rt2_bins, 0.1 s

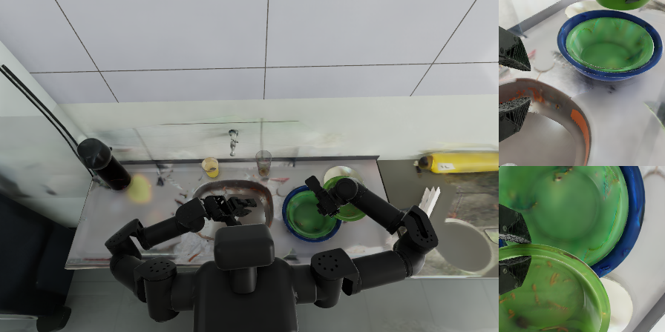R 337 -384 166, 24 -27 -93, 40 -85 34, 16. L 364 -44 164, 24 -61 -75, -37 66 -66, 34. Camera -82 -21 1329, 50 -2 -87, -6 -100 -1

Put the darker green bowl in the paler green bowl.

0 122 144 127 127 129 136 255 133 137 129 129 128 129 159
